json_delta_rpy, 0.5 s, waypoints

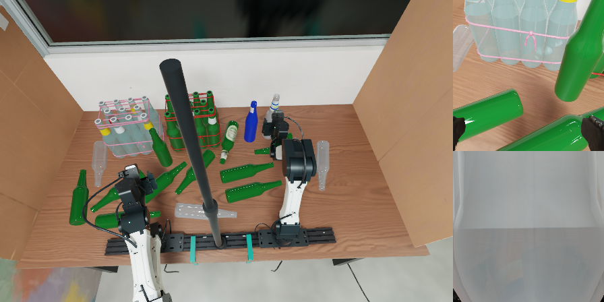R 541 -271 143, 98 1 -19, 1 -100 -1, 62. L 215 319 211, 86 28 -43, 30 -95 -1, 90. Camera -200 -23 1008, 55 -1 -84, -4 -100 -1

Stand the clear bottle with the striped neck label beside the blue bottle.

{"right": {"position": {"x": 3.2, "y": 4.6, "z": -21.7}, "rotation": {"roll": -0.4, "pitch": -2.2, "yaw": 1.1}, "grip": 0.23}, "left": {"position": {"x": -0.1, "y": 0.0, "z": 0.0}, "grip": 0.99}}
